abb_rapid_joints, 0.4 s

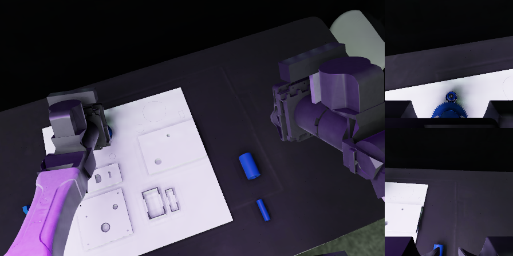R joints 0 72 73 -41 0 0, 340 -248 230, 76 1 -65, 0 -100 0, 28. L joints -15 126 92 -6 0 -1, 549 103 45, 74 -19 -65, -25 -97 1, 29. Camera 157 10 761, 39 -16 -91, -40 -92 -1
T_ROB_R: MoveAbsJ [0.2,71.9,72.6,-41.0,-0.2,0.3], vmax, fine, tool0;
T_ROB_R: g_MoveTo 27.9;
T_ROB_L: MoveAbsJ [-15.3,125.6,91.8,-6.5,-0.4,-0.5], vmax, fine, tool0;
T_ROB_L: g_MoveTo 29.5;

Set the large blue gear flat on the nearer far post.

T_ROB_L: MoveAbsJ [-15.2,126.2,90.9,-5.3,-0.1,-0.1], vmax, fine, tool0;
T_ROB_L: g_MoveTo 0.0;
